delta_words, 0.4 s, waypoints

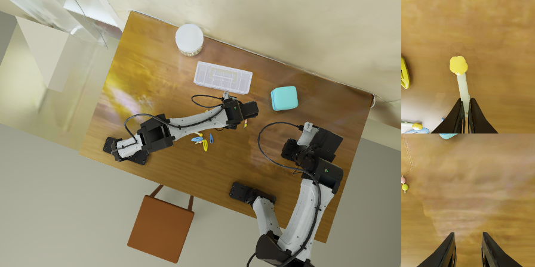R 327 764 -20, 8 97 24, 94 1 -33, 27. L 90 897 85, -2 100 -1, 98 2 -22, 8. Camera 942, -1 100 4, 100 1 0

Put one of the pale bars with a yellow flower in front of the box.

R right 0 tipaway 0 open 1 L left 1 down 5 tipaway 0 close 3
